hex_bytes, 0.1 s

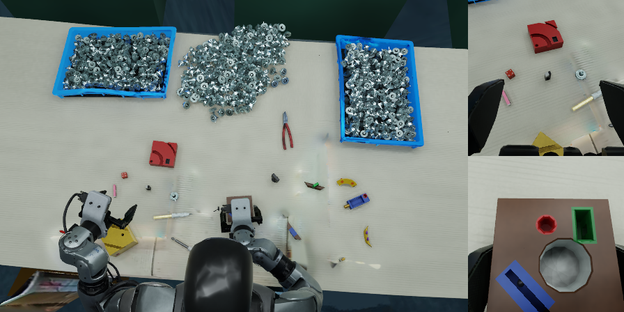R 27 1146 213, -4 70 71, 100 0 6, 81. L -276 982 203, 36 59 72, 91 -3 -42, 82. Camera 1158, 1 95 31, 100 -1 0

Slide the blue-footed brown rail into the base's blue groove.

7ED8007F080E7E4802000800800800800800800000
